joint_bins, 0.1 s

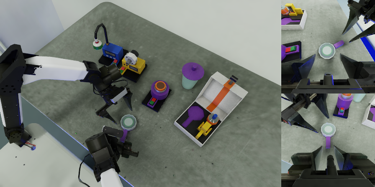R joints 63 84 40 -12 26 35, 223 -42 49, 59 22 -77, 34 -94 -1, 36. L joints -27 112 74 -35 40 68, 314 20 45, -12 -67 -73, -98 17 0, 83. Camera 80 -241 821, 40 29 -87, 59 -81 0

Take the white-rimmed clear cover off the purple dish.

128 129 129 127 130 130 106 128 128 128 128 128 128 243
